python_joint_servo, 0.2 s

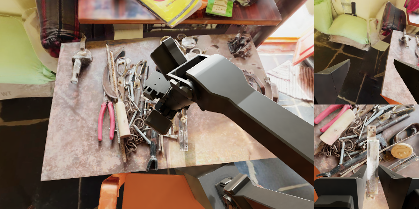R joints 12 90 72 -58 -5 -20, 319 -225 121, 23 15 -96, 55 -84 0, 16. L joints 0 71 75 -43 0 0, 359 314 277, 77 1 -64, 1 -100 0, 86. Camera 188 -131 564, 30 -15 -94, -41 -91 1
right.servo_j([0.215, 1.563, 1.258, -1.005, -0.095, -0.356])
right.gripper.move(0.016)
left.servo_j([0.007, 1.238, 1.306, -0.757, 0.000, -0.001])
left.gripper.move(0.086)

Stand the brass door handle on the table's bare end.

right.servo_j([0.422, 1.622, 1.321, -0.998, -0.068, -0.242])
right.gripper.move(0.000)
